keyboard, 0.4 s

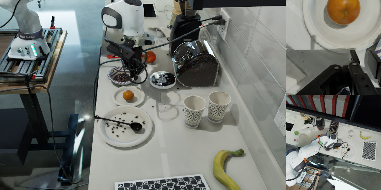R -35 719 989, 0 100 -3, -72 2 69, 20. Camera 808, 0 64 77, 100 0 0

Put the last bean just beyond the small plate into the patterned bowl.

> d33 f3 s47 e6 x1
